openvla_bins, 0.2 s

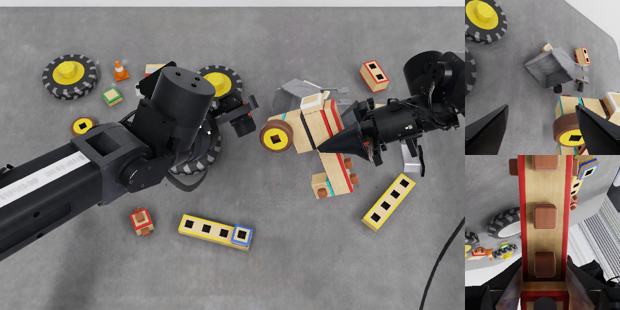R 149 -21 665, -86 28 43, -24 53 -81, 31. L -4 -53 625, 44 -25 86, 79 -34 -51, 61. Camera 716, 1 -51 -86

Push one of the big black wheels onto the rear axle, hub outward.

128 128 128 128 128 128 0 118 117 139 132 123 156 175
